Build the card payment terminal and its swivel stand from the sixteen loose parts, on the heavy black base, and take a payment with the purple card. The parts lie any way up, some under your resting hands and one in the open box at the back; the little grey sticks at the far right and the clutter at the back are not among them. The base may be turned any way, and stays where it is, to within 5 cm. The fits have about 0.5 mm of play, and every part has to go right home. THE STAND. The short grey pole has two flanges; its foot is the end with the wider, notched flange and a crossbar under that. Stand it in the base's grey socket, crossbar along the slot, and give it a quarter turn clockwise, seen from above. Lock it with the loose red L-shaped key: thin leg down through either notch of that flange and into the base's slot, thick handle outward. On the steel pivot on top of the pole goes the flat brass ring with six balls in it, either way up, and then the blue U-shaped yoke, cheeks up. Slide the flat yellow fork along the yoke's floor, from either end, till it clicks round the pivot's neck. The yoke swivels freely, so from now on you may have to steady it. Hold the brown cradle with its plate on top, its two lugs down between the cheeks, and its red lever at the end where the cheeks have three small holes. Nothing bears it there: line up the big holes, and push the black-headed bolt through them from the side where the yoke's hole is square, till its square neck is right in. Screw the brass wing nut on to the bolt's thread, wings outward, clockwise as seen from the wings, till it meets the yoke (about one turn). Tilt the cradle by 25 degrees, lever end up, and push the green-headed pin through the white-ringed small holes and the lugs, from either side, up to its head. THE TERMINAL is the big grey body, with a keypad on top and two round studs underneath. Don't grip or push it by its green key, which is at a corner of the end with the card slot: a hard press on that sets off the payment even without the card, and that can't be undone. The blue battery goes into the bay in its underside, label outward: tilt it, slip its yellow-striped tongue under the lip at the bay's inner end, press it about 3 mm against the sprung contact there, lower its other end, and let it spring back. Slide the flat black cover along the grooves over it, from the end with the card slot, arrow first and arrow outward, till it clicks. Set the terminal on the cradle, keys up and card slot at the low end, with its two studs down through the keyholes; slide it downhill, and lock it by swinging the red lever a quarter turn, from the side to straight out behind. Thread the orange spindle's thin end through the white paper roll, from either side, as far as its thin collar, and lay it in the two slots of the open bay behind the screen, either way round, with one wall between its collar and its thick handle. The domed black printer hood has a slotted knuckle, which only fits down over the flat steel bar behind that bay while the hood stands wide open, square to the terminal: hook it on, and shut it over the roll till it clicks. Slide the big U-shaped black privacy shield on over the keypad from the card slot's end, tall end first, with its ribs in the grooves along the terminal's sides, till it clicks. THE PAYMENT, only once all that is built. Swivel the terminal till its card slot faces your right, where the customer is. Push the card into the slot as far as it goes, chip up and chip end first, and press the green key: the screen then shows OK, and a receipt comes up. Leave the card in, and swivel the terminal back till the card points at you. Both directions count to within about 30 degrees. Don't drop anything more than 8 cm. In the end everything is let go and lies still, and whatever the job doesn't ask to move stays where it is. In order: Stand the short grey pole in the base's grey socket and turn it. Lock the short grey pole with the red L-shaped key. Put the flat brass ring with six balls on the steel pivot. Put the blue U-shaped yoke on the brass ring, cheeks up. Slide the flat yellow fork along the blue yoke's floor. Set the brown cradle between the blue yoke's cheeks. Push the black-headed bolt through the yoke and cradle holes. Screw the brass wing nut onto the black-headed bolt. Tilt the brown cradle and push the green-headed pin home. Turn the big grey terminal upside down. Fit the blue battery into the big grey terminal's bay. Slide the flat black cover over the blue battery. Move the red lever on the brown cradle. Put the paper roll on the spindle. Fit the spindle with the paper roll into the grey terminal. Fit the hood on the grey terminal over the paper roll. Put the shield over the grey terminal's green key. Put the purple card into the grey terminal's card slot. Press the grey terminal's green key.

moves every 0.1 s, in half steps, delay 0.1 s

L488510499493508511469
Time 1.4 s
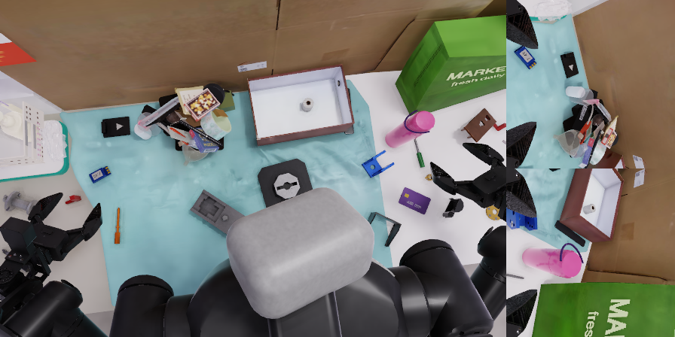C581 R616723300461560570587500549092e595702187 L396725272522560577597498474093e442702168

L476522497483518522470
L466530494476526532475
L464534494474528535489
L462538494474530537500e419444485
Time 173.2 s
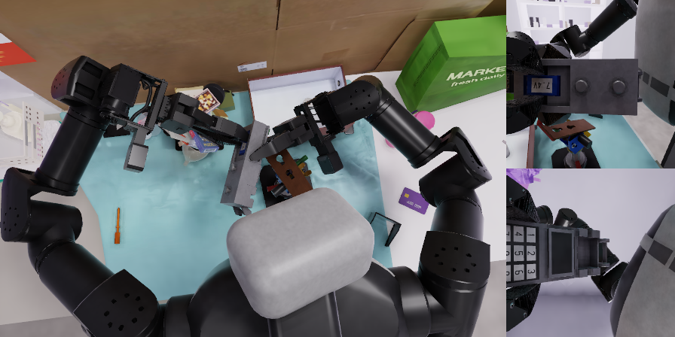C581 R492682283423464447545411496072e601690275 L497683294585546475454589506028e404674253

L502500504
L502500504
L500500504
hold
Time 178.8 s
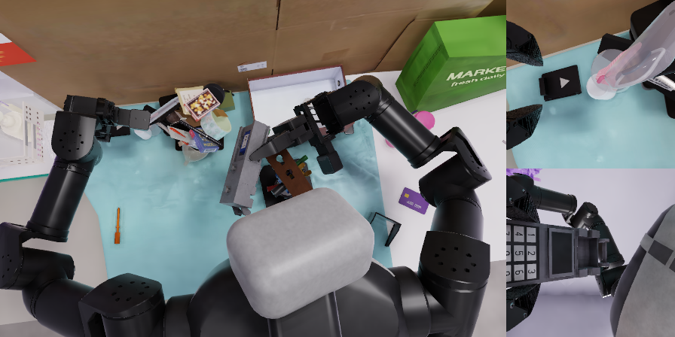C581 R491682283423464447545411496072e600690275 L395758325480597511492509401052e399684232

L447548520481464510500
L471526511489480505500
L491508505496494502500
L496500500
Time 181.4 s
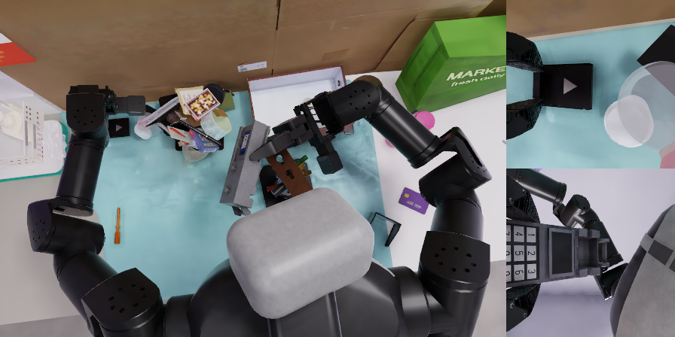C581 R491682283423464447545411496072e600690275 L385772327475597496510498401035e408688245

L514376498511532477490
L519372492513540475490
L533378494515542474490
L553388494515544472490
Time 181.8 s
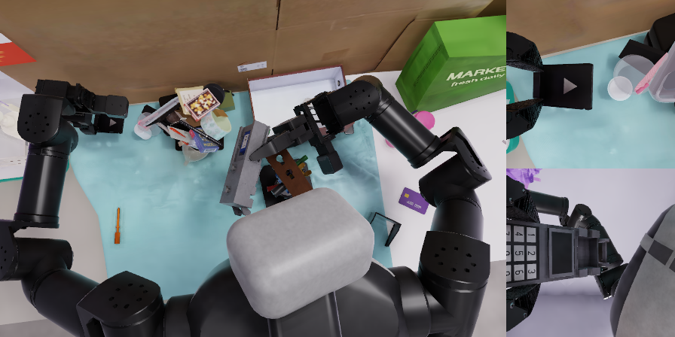C581 R491682283423464447545411496072e600690275 L391750326493600506487505401035e397679236

L563396497517542472490
L575404498519542474490
L579408497519540474490
L589412498519540472490
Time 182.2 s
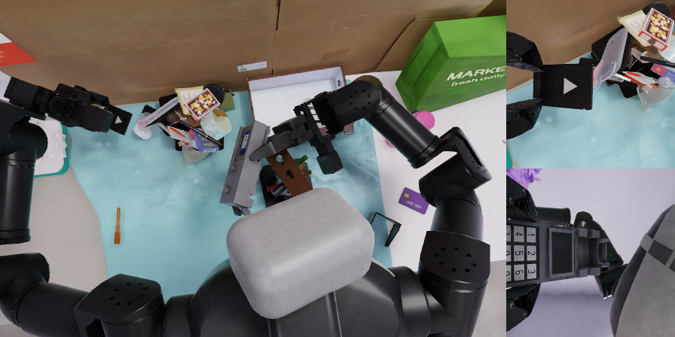C581 R491682283423464447545411496072e600690275 L405730324517597516460522411035e391672230

L593414501521542472490
L599418501521542472490
L604420504523540472490
L608428504523538472490e511508523
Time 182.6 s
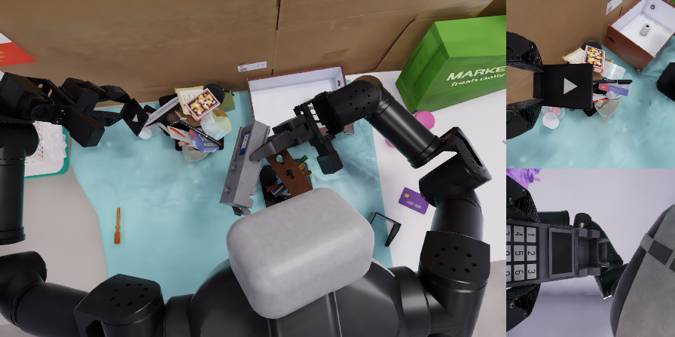C581 R491682283423464447545411496072e600690275 L425713323542588520443543431035e391671231

L612430505523538472490
L614436503523536474490
L618440503523536474490
L623442502523536474490
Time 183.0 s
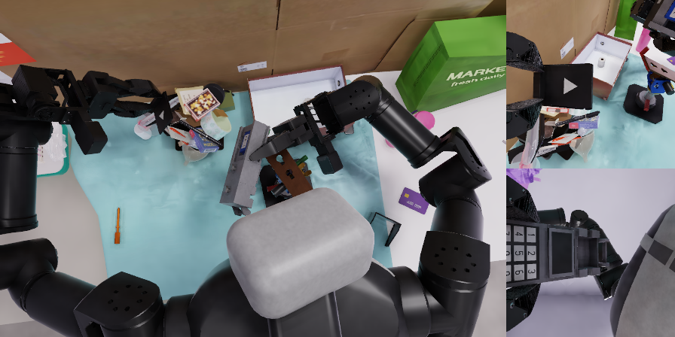C581 R491682283423464447545411496072e600690275 L448700323563575519438564455035e394674237

L624446504521534474490
L626452504521532476490
L628456505521532478490
L630464507521530478490
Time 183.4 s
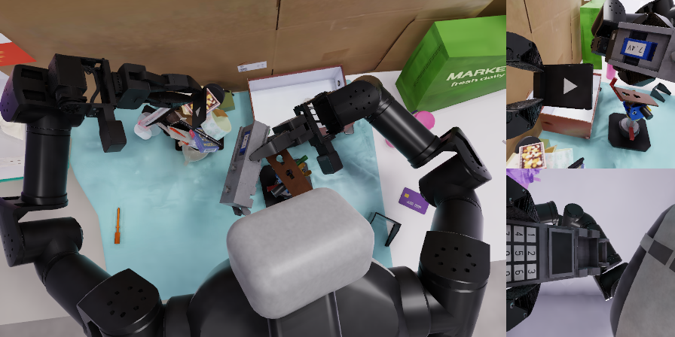C581 R491682283423464447545411496072e600690275 L472691323579560512442579481035e404680248

L630468507521528478490
L614474505516524482490
L598476505514520485490
L554484504507510493490
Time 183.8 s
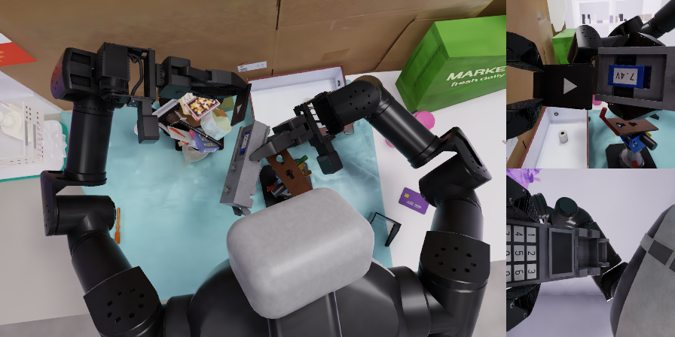C581 R491682283423464447545411496072e600690275 L496686324588548504452588501035e417685258

L520492502
L502496504
L500496502
L502496502
L502496502
L500496502
hold
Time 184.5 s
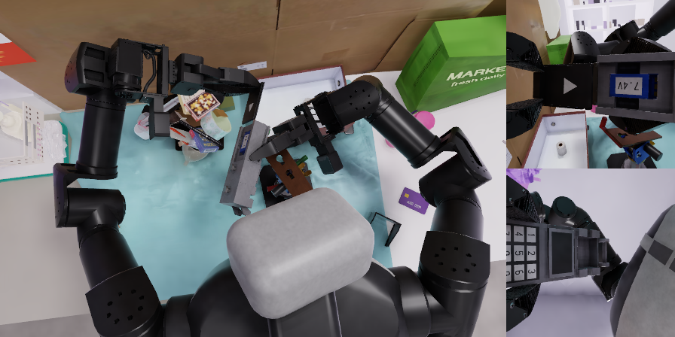C581 R491682283423464447545411496072e600690275 L501684324589546502454589504035e421685261

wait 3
L502498496502502498490
L505496491
L505498493
L502502496
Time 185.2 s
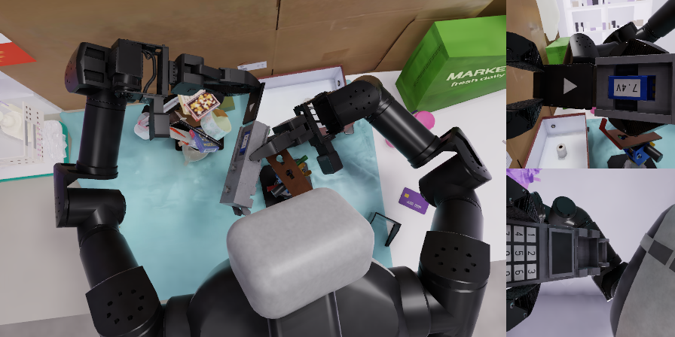C581 R491682283423464447545411496072e600690275 L501683324589545502455589506035e421685261

hold
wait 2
L498502496
L497500494
L497500494
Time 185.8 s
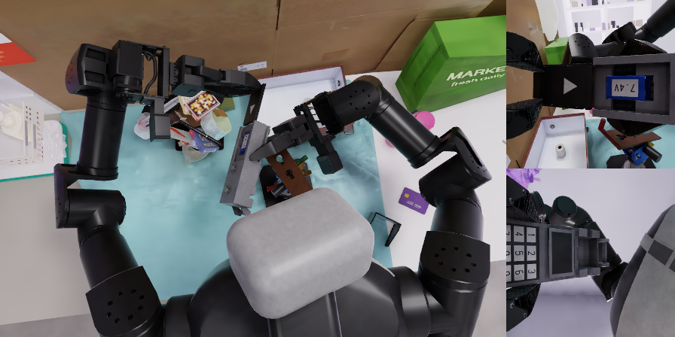C581 R491682283423464447545411496072e600690275 L501684323589545502455589506035e421686261

L499500494
L499500492
L499500492
L499500492
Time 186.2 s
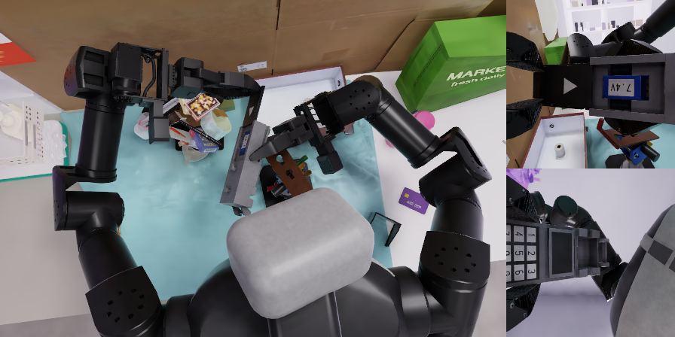C581 R491682283423464447545411496072e600690275 L501684322589545502454589506035e420686260

L499500492
L499500492
L499500494
hold
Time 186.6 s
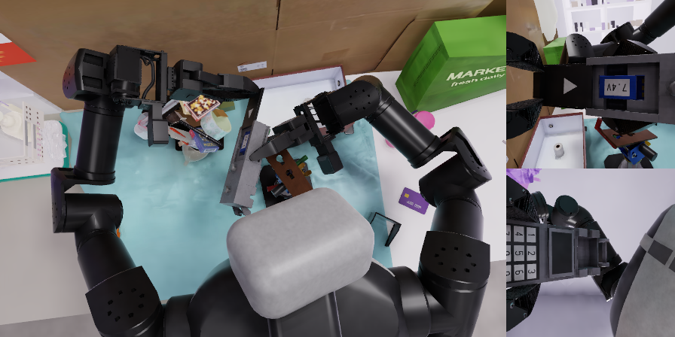C581 R491682283423464447545411496072e600690275 L500684321589545502454589506035e419686259

hold
hold
L498500486
L493498473
L491498469
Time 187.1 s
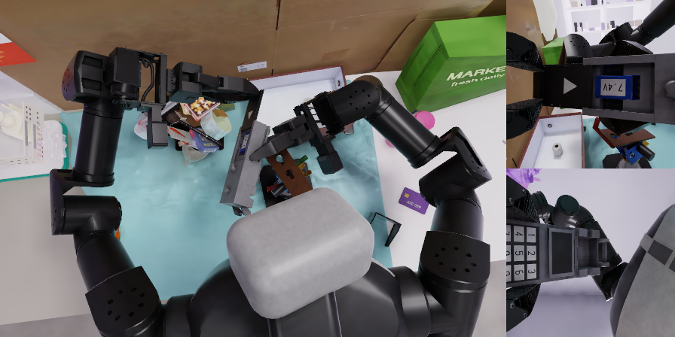C581 R491682283423464447545411496072e600690275 L500683319589545502455589505035e418687257

L491498469
L491498469
L492498467
L491498469
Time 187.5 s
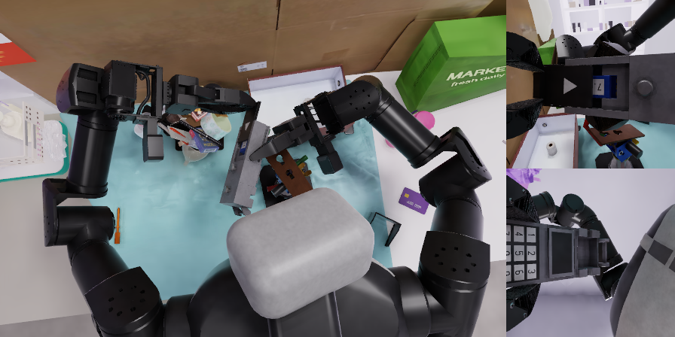C581 R491682283423464447545411496072e600690275 L499683313589545502455589505035e414688252

L491498469
L491498469
L490498467
L494500479
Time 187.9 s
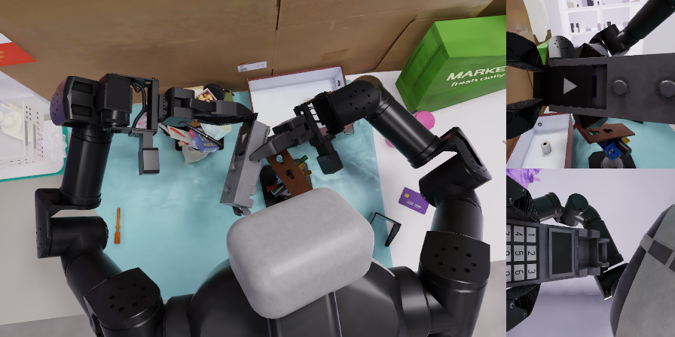C581 R491682283423464447545411496072e600690275 L497683306589545502455589506035e411689247

L497500494
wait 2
L498500498
L499500494
L497500494
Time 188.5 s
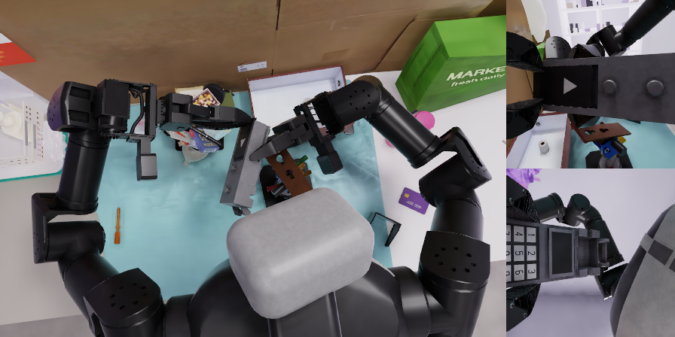C581 R491682283423464447545411496072e600690275 L496682305589545502455589505035e409690245

L497500492
L497500492
L497500492
L497500494
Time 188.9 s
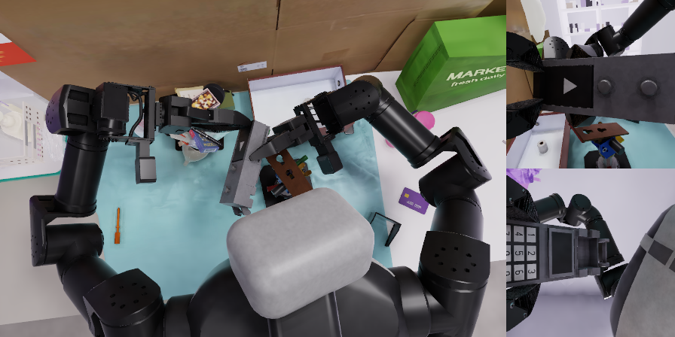C581 R491682283423464447545411496072e600691275 L496682303589545502455589506035e409690244

L497500494
L497500492
L499500494
hold
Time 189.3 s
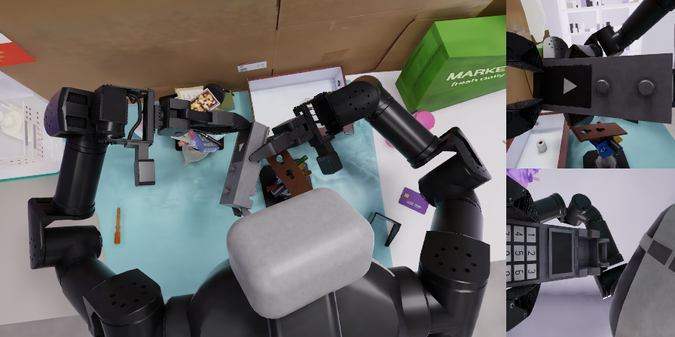C581 R491682283423464447545411496072e600691275 L496682302589545502455589505035e408690243

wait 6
L500500498498500500514
L500500498498500500510
L500500498500500500508
hold
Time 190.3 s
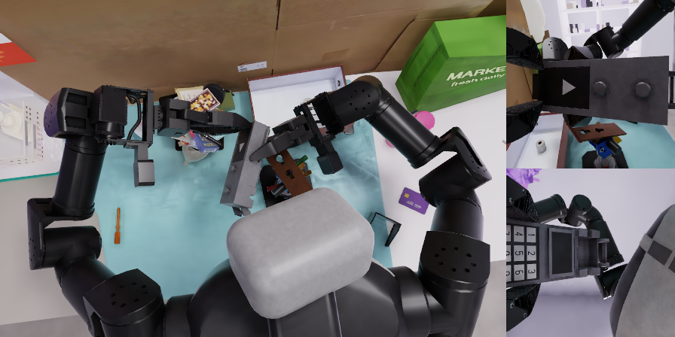C581 R491682283423464447545411496072e600690275 L495682302589545502455589505043e408689242

hold
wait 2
L474486499
L448474500
R508504499484508500490 L453492505498498500500
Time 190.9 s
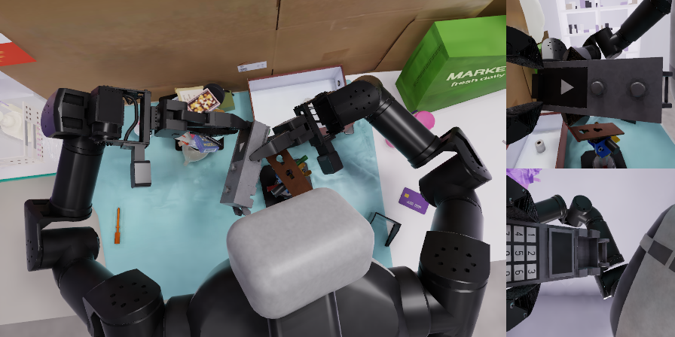C581 R491682283423464447545411496072e601691274 L493681301589545501455589505044e406689242

R516506498470514499490 L477516505496496500500
R527518495456518495490 L498536504492496499500
R529520493452520495490 L507542505492496499500
R527522491456518495490 L512544503492496497500
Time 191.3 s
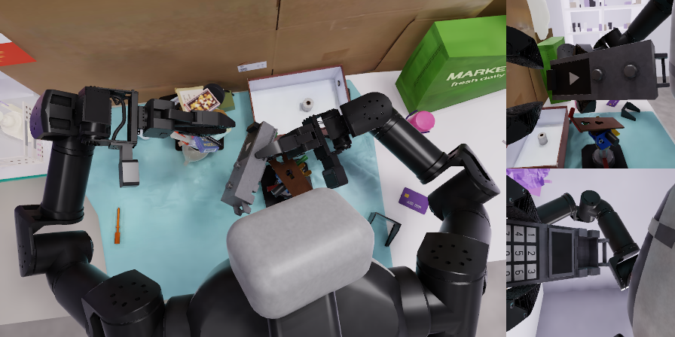C581 R495683284418455465544411511072e608694265 L489684302589545502455589501044e405688240

R521522488462514496490 L514544502492496497500
R517520488468512496490 L512540501492496497500
R516522486470510497490 L512536501494496497500
R520522486464512496490 L510538503494496499500
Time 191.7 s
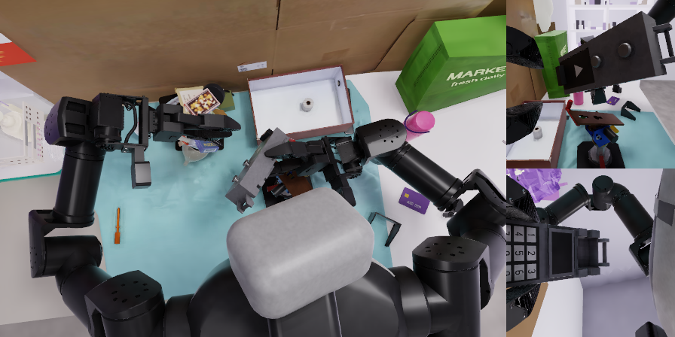C581 R499686285414451488544415528072e617695253 L491692303590544503456590495044e408692237

R522526486458516497490 L510538503494496497500
R520526482464512498490 L512542503492496497500e525528489
R514522480470508497490 L514544504492496497500
R516520486466512496490 L514544504492496497500
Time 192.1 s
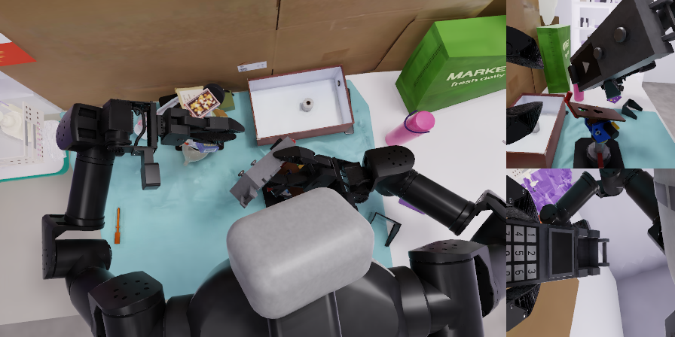C581 R503691285413452510547423543072e624692242 L493701303590544503457590490044e411697236

R520526484460514497490 L512542503492494497500
R519526478462512498490e526480447 L512538503492494497500
R514522480466510498490e521480454 L512536501494496497500
R514520483470510499490 L514546504492496499500
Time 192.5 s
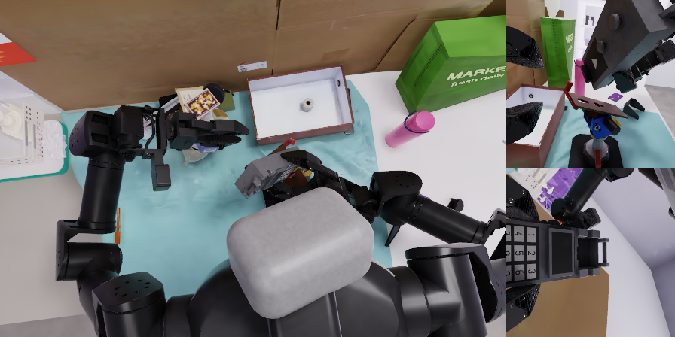C581 R507696285414460531551434556072e630688233 L495709304590543504458590484044e416701234

R516520486470510499490 L516558504490494497500
R518522484464512498490 L512538501492496497500
R518526482460514497490 L504514498
R514522480466512500490 L500498502
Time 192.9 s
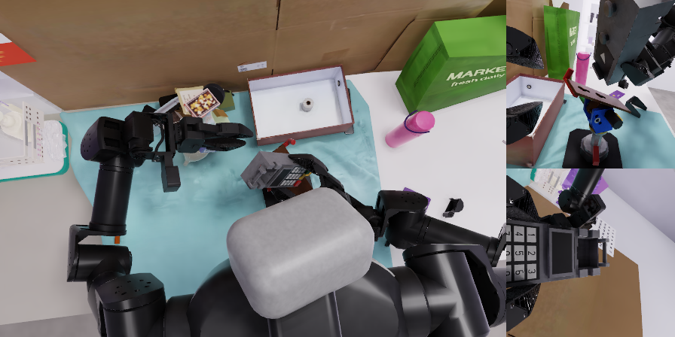C581 R512702285418472549556447564072e634682228 L498717304591542505460589479044e420704232

R510516479472508501490 L500498502
R512520483468510500490 L500500502
R516526484462514500490
R514524481464512500490
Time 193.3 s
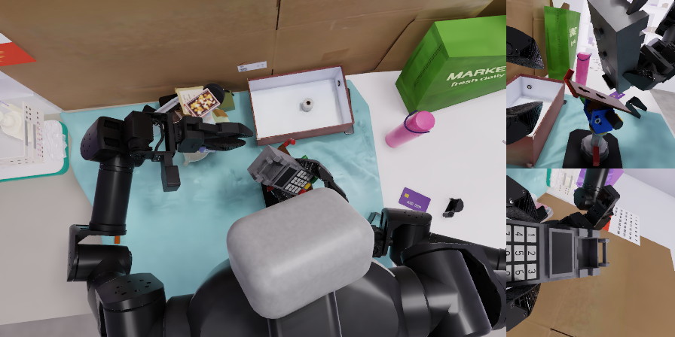C581 R516708285424486563563462568072e638677224 L498717305591542505460589479044e420704232

R510518481468510500490
R512518483470510501490e508480483
R512522483468510500490e508482483
R516532486462516500490
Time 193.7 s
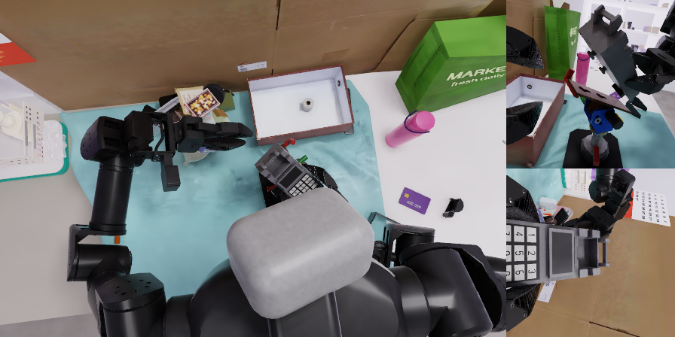C581 R520715283431504572569478568072e640673222 L498717305591542505460589479044e420704232

R519538488456518499490
R516536486458516499490
R515532490464514500490
R503508492480508502490
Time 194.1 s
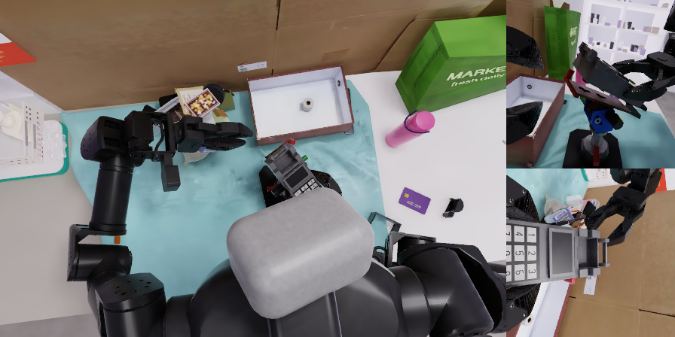C581 R525726282442529576578496562072e641670221 L498717305591542505460589479044e420704232

R494492495
R490484497
R494488499
R494488499
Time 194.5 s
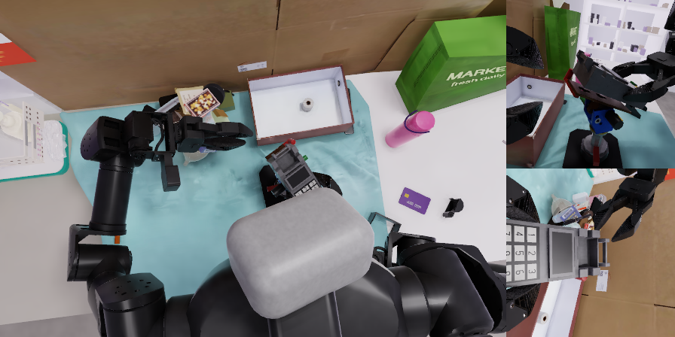C581 R526727281444534575580499560072e641670221 L498717305591542505460589479044e420704232

R494488499
R494490497
R496494498
R498496500
R498498500
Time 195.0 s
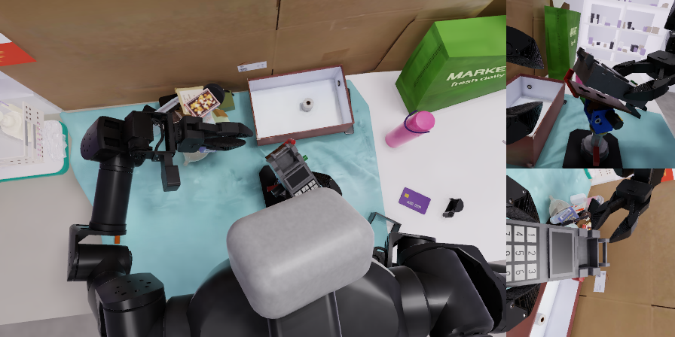C581 R525726281443533575580500560072e641670221 L498717305591542505460589479044e420704232

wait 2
R498510504500498502490
R495518507
R501518508
R502508504
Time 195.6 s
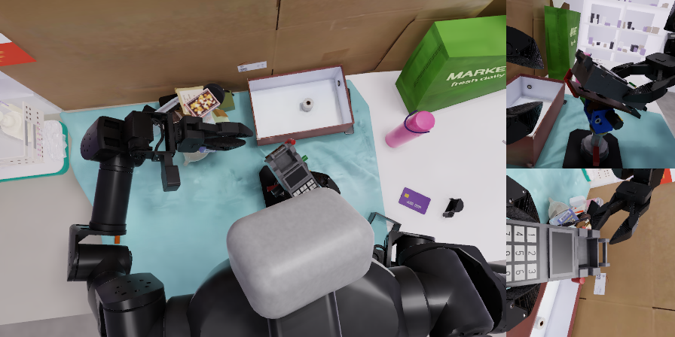C581 R524727282442532574579501561072e641671220 L498717305591542505460589479044e420704232

R502506500
R502506500
R502506500
R502504500
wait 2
R500506502
R498508502
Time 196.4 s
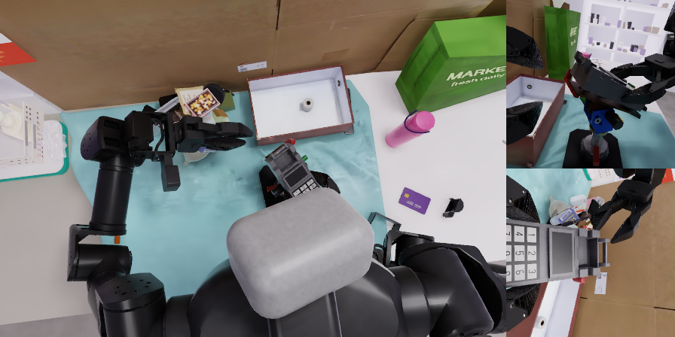C581 R525728282442533575579501561072e640671220 L498717305591542505460589479044e420704232

R498506502
R498506502
R498508502
R498508502
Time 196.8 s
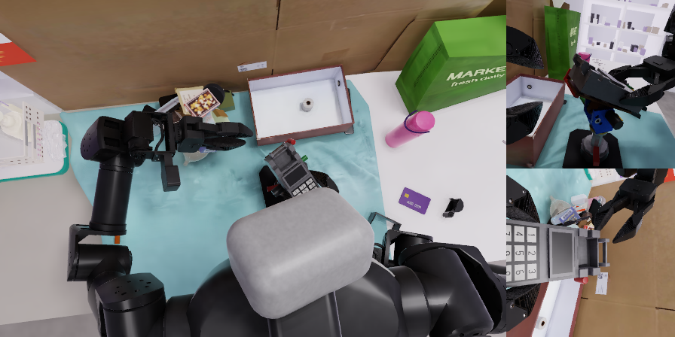C581 R524729282442533575579500561072e640672220 L498717305591542505460589479044e420704232

R498508502
R498508502
R498508502
R500506500
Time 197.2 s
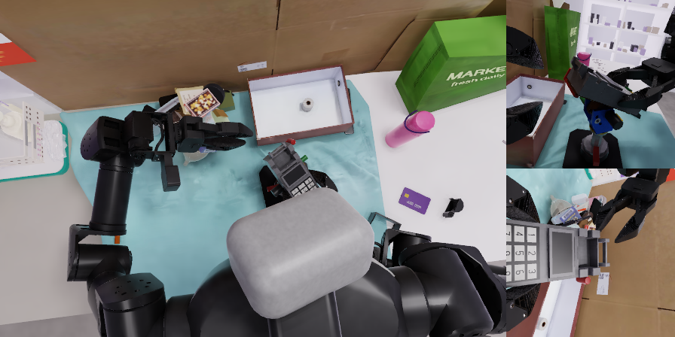C581 R524730283442532575579501561072e639674219 L498717305591542505460589479044e420704232

R502506498
R500500500
hold
hold
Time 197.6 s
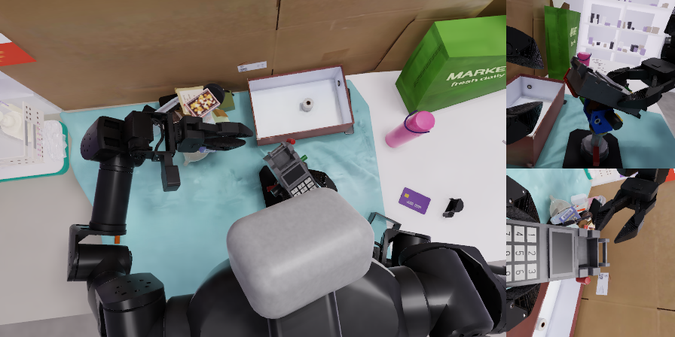C581 R524730283442532575579501561072e639674219 L498717305591542505460589479044e420704232

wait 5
R502500498
hold
hold
hold
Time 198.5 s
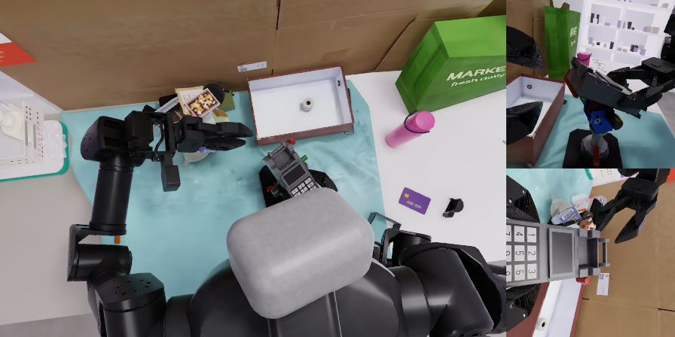C581 R524730283442533575579500561072e639673219 L498717305591542505460589479044e420704232

hold
R502502496
R503502494
R505504494
R502502496
R503504494
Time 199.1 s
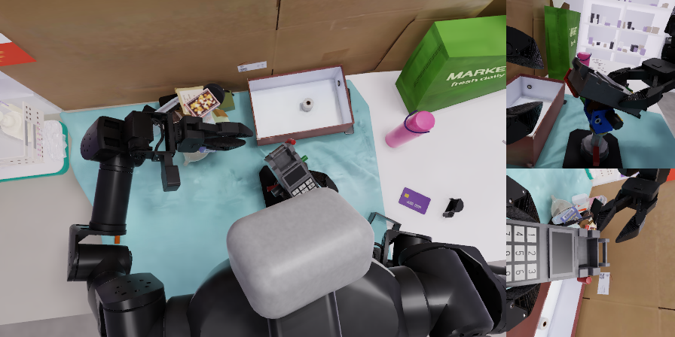C581 R524731283442533575579501561072e639673219 L498717305591542505460589479044e420704232

R503504492
R505504491
R503504494
R503504494
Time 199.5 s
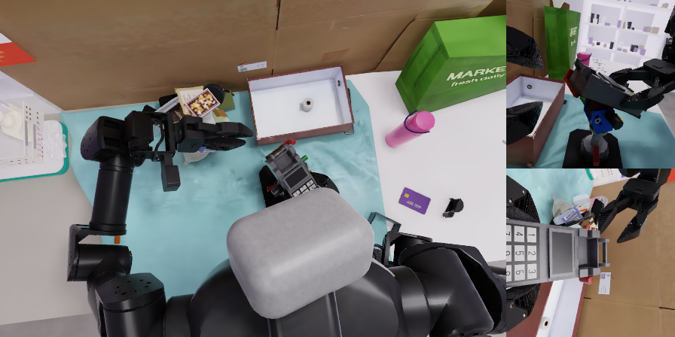C581 R525731282442533575579501561072e640673219 L498717305591542505460589479044e420704232

R505504494
R505504493
R503504494
R503504494
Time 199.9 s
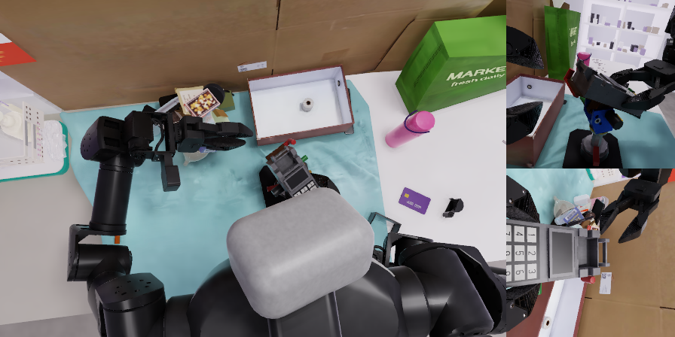C581 R526732281442533575579501561072e640672219 L498717305591542505460589479044e420704232

R505504493
R505504493
R503504494
R502502496
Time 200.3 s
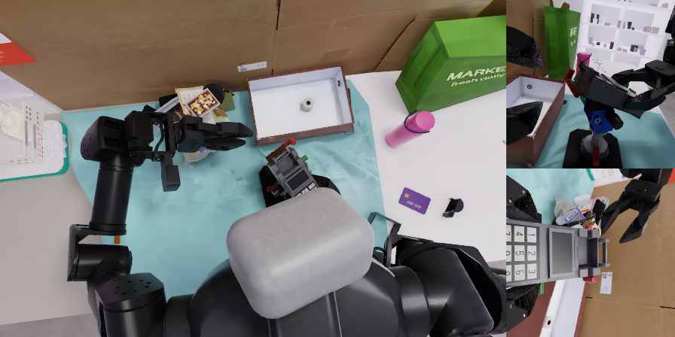C581 R526732280442533575579501561072e640672219 L498717305591542505460589479044e420704232

R502502496
R500502498
hold
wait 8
R502502500500482500490
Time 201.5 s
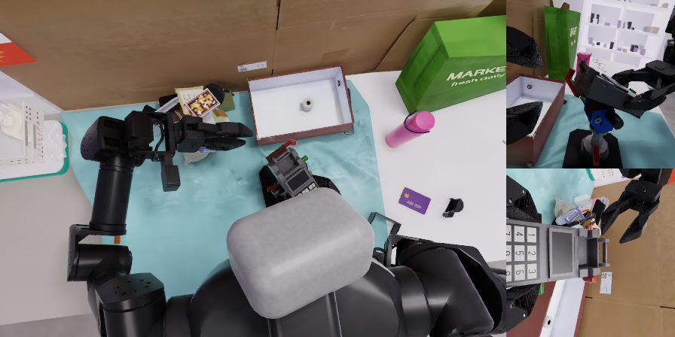C581 R526732280442532575579501561072e640671220 L498717305591542505460589479044e420704232

R504502500500466500490
R507502507502454500490
R507502507502448500490
R507502509502444498490
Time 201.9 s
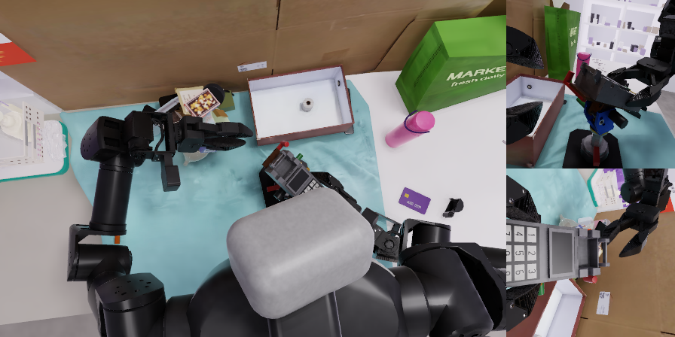C581 R526732280425531558561502579072e643663228 L498717305591542505460589479044e420704232

R507502509502444498490
R507502511502446498490
R507502511502446498490
R505502511502452498490
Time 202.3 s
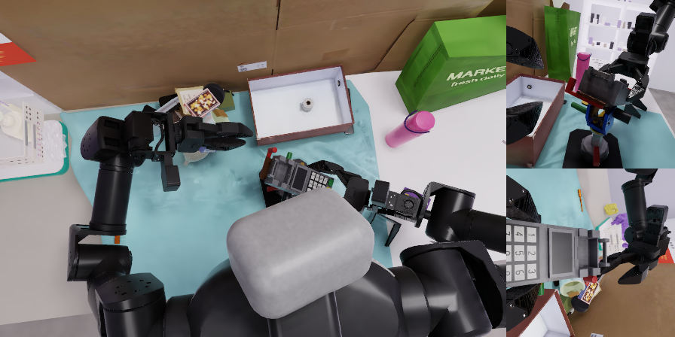C581 R527732281408531524525501597072e644658235 L498717305591542505460589479044e420704232

R505502511502458498490
R503502508500476498490
R503502508500494498490
R502500504
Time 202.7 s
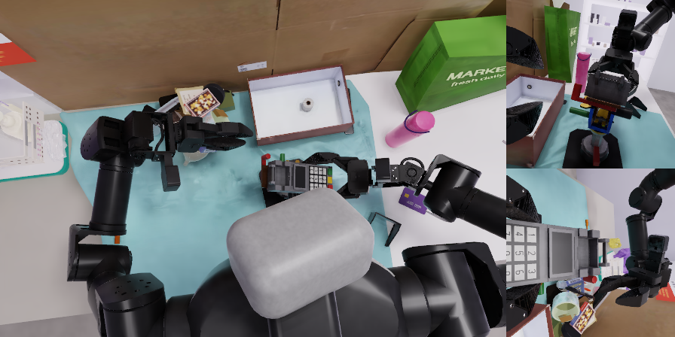C581 R527732282405532502502501600072e643663236 L498717305591542505460589479044e420704232

hold
Re499506494
Re499506494
hold
